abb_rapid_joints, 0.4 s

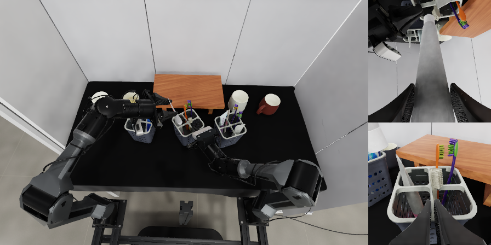R joints 54 86 -30 47 -39 -31, 295 -54 142, 84 43 -33, 46 -89 0, 3. L joints -25 76 -76 -50 53 -115, 282 42 324, 33 -81 -48, 94 35 6, 45. Camera -95 10 883, 50 -2 -87, -1 -100 2
T_ROB_R: MoveAbsJ [54.4,85.6,-29.9,46.6,-39.2,-30.6], vmax, fine, tool0;
T_ROB_R: g_MoveTo 2.6;
T_ROB_L: MoveAbsJ [-24.6,75.6,-76.0,-49.9,53.1,-115.1], vmax, fine, tool0;
T_ROB_L: g_MoveTo 45.0;

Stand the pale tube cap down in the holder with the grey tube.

T_ROB_R: MoveAbsJ [54.3,85.9,-30.1,47.8,-38.0,-31.6], vmax, fine, tool0;
T_ROB_R: g_MoveTo 2.8;
T_ROB_L: MoveAbsJ [-26.1,76.4,-70.6,-54.0,48.1,-113.0], vmax, fine, tool0;
T_ROB_L: g_MoveTo 0.0;
